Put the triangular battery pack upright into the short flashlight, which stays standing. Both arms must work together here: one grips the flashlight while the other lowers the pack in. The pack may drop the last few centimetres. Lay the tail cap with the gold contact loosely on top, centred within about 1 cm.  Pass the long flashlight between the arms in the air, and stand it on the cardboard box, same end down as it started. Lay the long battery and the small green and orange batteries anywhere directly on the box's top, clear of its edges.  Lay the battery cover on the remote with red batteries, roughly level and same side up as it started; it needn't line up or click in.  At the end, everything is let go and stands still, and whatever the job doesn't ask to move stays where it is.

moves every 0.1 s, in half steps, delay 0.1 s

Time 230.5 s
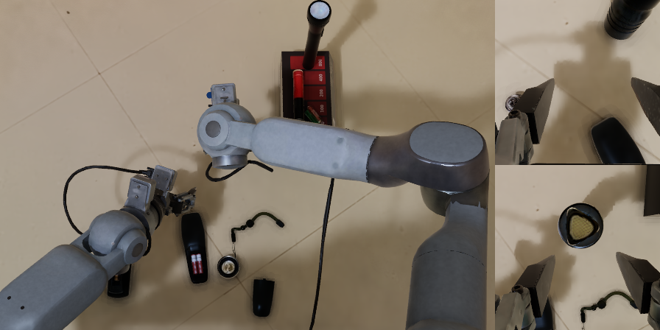C575 R495827343499598521599498514058e576719303 L465841330522585548596490473067e392744231

R495528425494480499500 L456494459473484511500
R496526431496480500500 L462492463475484509500e488486517
R498530429496480500500 L465496468479486510500e487480525
R500530428496480500500 L467494476483490510500
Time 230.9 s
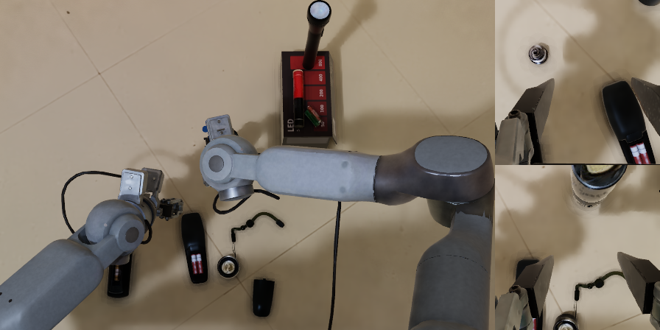C575 R494833329497598518596498527058e579723300 L457839323512593534599493486067e391743232

R498530429496480500500 L473498475483492508500
R498530429496482500500e506524483 L474498479485492508500e491484523
R498530429496482500500e506526481 L480496484489492507500e486476531
R498530427496480500500 L477496487491494507500
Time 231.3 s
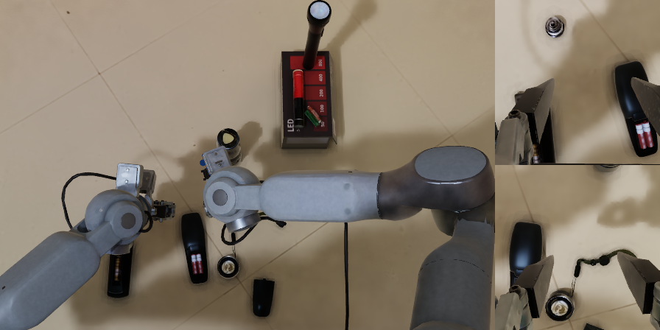C575 R494838317496599516592498538058e580726298 L453838319506596527600495493067e390741236

R498530429496480500500 L480500486489496505500
R500532430494480497500 L482502486489496505500e491480525
R499532436496482498500 L481500490491494505500e488474531
R495530441496484500500 L475500487491496507500
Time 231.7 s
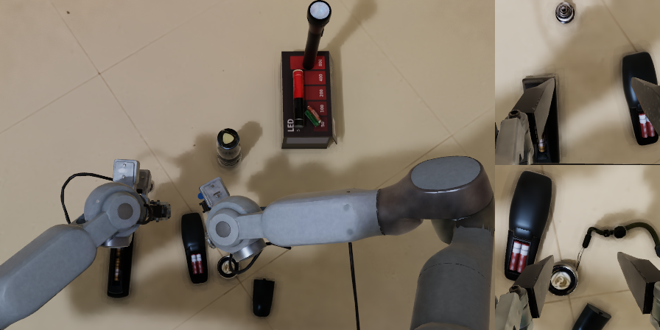C575 R494844304495599513586497550058e580729296 L451838317504598520600497497067e388737240

R496528447496486500500 L483504490495498505500
R497526455498486500500 L491504495e489476523
R496524465498488500500 L493506495e487470529
R498522470498490500500 L490502499
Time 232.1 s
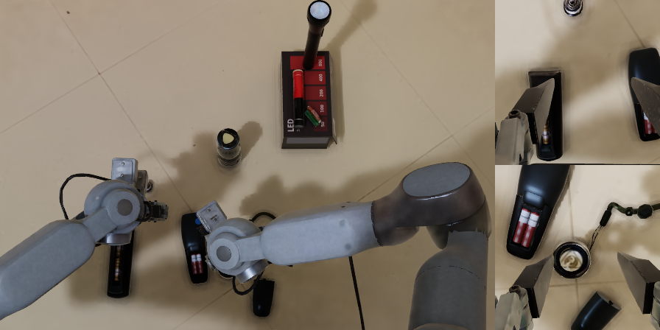C575 R494850294494599511581498558058e579732295 L450838316502598519600499498067e387734243

R500512486 L495504495
R501514490 L495504495e493478521
R497516492500496500500e487498507 L495504495e491470529
R499514492e487494509 L492500501
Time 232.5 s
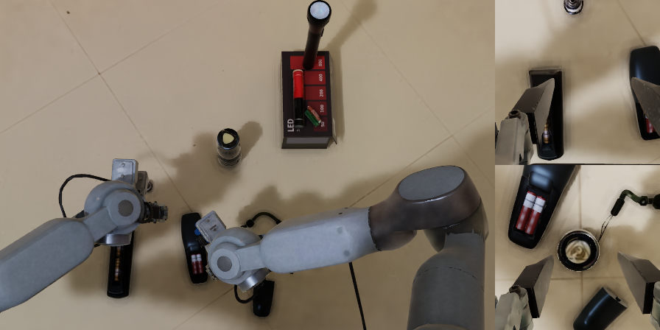C575 R494853291494599510580499561058e578733294 L449838316501598518600499498067e386731246

R500510500
R499512506
R498512504 Le493470529
R498514502 Le492466533
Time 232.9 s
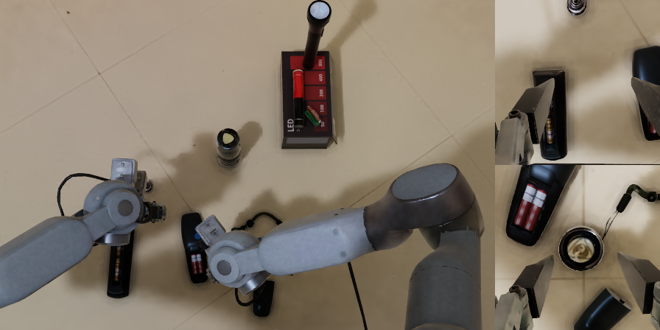C575 R494855291494599510579498561058e576733295 L449838315502598518600499498067e385729248

R498514502 L496500504
R498512502
R498508502
R498502502 Le498484516
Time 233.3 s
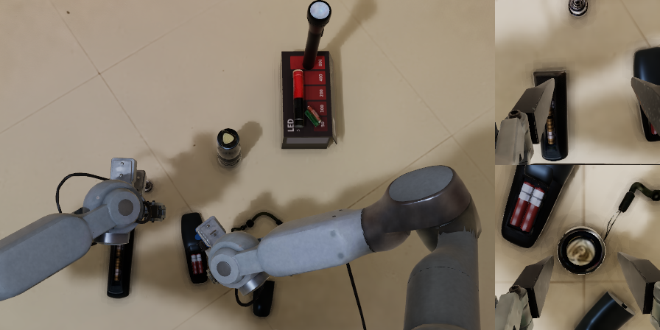C575 R494857291494599510579498561058e575734294 L449838316501598518600500498067e384726251

Le498484514
hold
hold
hold
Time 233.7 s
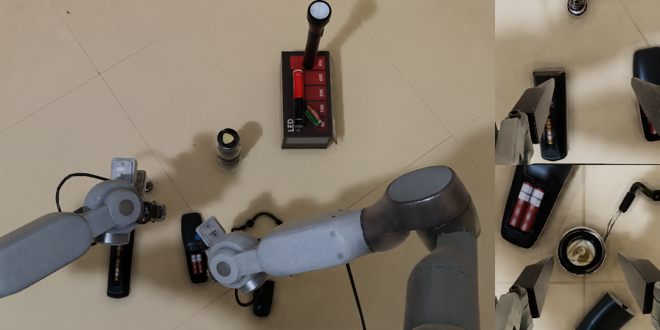C575 R494857291494599510579498561058e575734294 L449838316501598518600500498067e384725252

hold
hold
hold
hold
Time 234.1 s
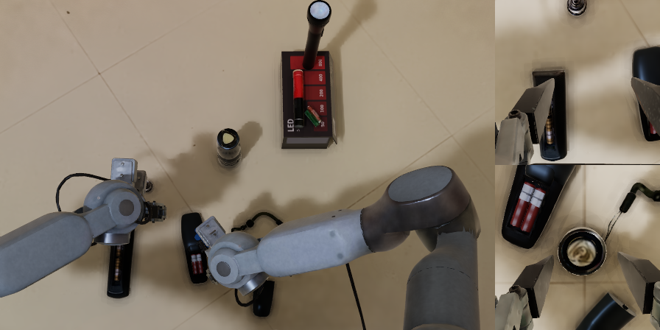C575 R494857291494599510579499561058e575734294 L449838316501598518600499498067e384724252

R498508500
R496516500
R498520496
R500520496
R502512498
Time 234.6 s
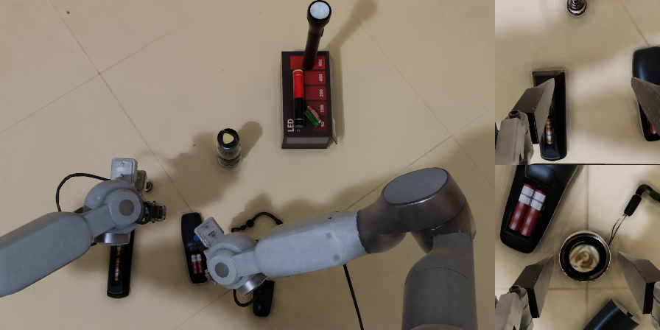C575 R493860291494599510579499561058e573735294 L449838316501598518600499498067e384724252

R502510498
R500514498
R502510496
R502508498
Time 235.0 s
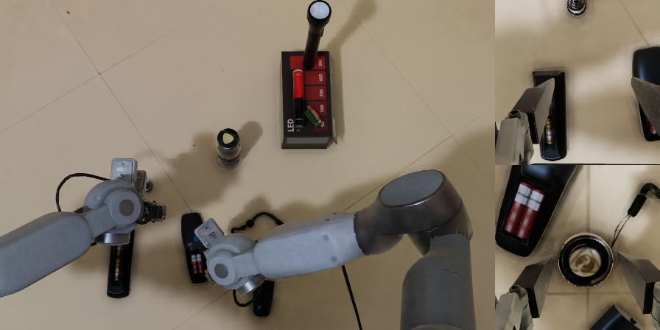C575 R493862291494599510579499561058e573736293 L449838316501598518600499498067e384724252

R502510498
R502510498
R502506496
hold
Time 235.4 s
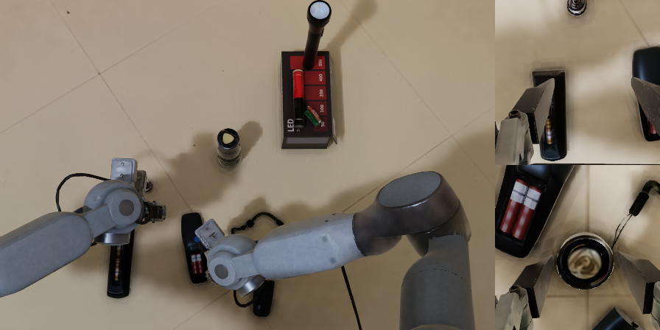C575 R493863291494599511579498561058e572737293 L449838316501598518600499498067e384724252

hold
R500502498498500500460
R500502498498500500460
R500502500500500500460
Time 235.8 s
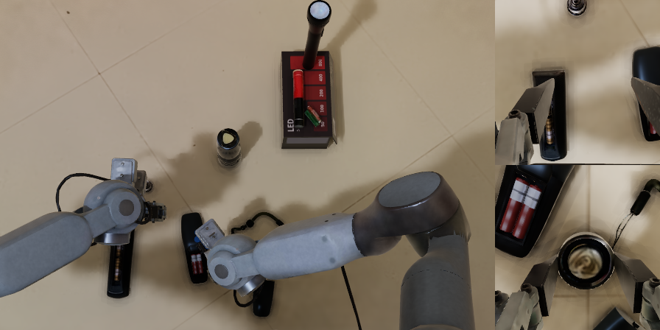C575 R493864291494599510579499561048e572737293 L449838316501598518600499498067e384724252

R500502500500500500460
R500502500500500500460
R502502500500500500460
R501474506500506500490
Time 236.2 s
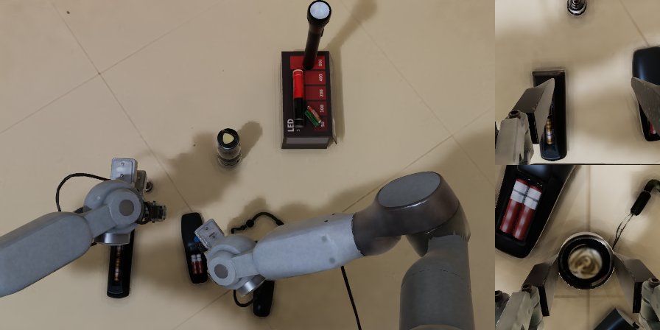C575 R493864291494599510579499561048e573736293 L449838316501598518600499498067e384724252

R501446512500510500490
R494432534500518502490
R490436549500526502490 Le498484516
R494450550502526500490 Le498480518
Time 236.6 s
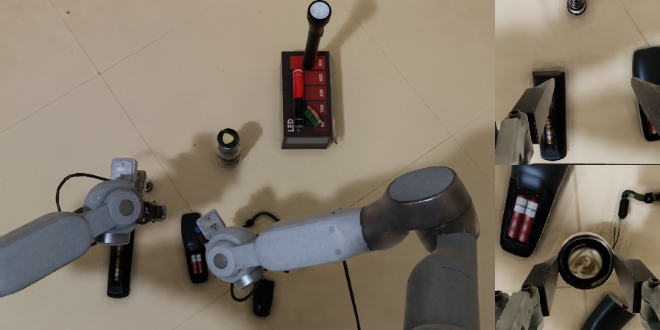C575 R494852297496599510587498548048e576734294 L449838316501598518600499498067e384723253

R494452552502524502490e514496498 L496498502
R496452554502528502490e516496498
R496462548502524502490
R493462545500522502490
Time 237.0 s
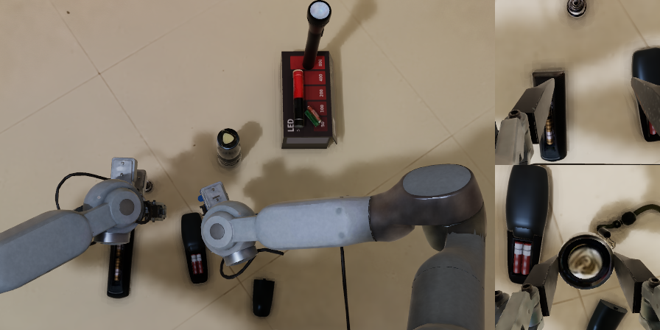C575 R493845305497599511594499534048e578732295 L449838316501598518600499498067e384722255

R497456556500526500490 Le500480518
R498466550502518500490 Le500478520
R498468550502520500490 L519502488
R502462555500526500490 L543508473
